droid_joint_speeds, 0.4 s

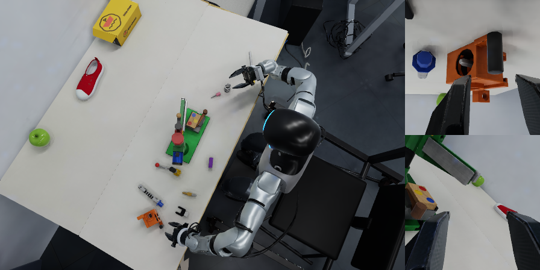R joints -16 -63 34 28 59 -70 49, 267 -198 145, 55 83 13, 66 -52 54, 40. L joints -6 109 -61 6 65 18 21, 222 422 55, 70 12 -71, -19 98 -1, 33. Camera 156 274 1159, 11 -21 -97, -88 -47 0

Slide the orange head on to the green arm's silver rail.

[0.00, 0.00, 0.00, 0.00, 0.00, 0.00, 0.00, 0.48, -0.10, -0.17, 0.07, 0.18, 0.12, -0.15, -0.04, 0.60]
